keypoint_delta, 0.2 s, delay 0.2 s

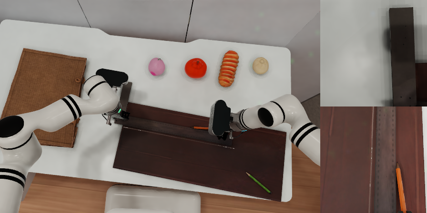R 198 915 149, -20 98 3, 16 0 99, 7. L -151 948 198, 0 100 1, 98 0 -19, 32. Camera 971, 0 97 24, 100 0 0

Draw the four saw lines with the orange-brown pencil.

R563500488501499507500499494 L500500500468500506531500494
